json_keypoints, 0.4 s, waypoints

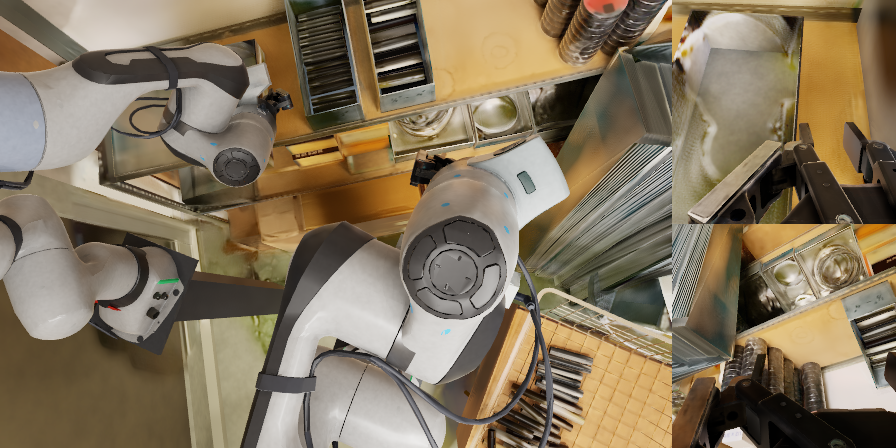R 352 -332 873, 47 1 -88, -3 100 -1, 87. L 454 126 596, 59 36 -73, 54 -84 2, 31. Camera 162 -320 1505, 9 22 -97, 35 -92 -17
{"right": {"points": [295.6, -332.7, 979.3, 353.5, -385.6, 873.8, 350.8, -278.3, 873.1]}, "left": {"points": [384.3, 82.8, 683.7, 468.2, 104.5, 596.9, 440.7, 147.1, 595.8]}}

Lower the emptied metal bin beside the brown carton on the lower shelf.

{"left": {"points": [357.1, 104.3, 676.1, 444.7, 122.2, 592.0, 421.0, 167.5, 592.5]}}
